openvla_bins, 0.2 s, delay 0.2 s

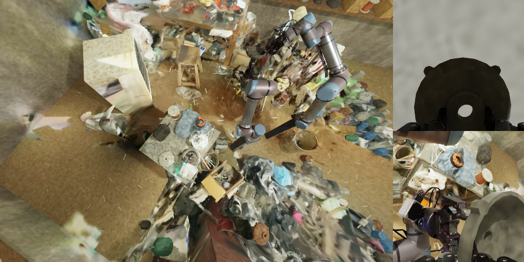R 534 -610 1089, -62 33 71, -76 -46 -46, 18. L 472 -596 1127, -2 -54 -84, -16 83 -53, 50. Camera 1449, 0 -28 -96

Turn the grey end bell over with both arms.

122 132 127 138 127 128 0 122 130 127 138 127 128 30
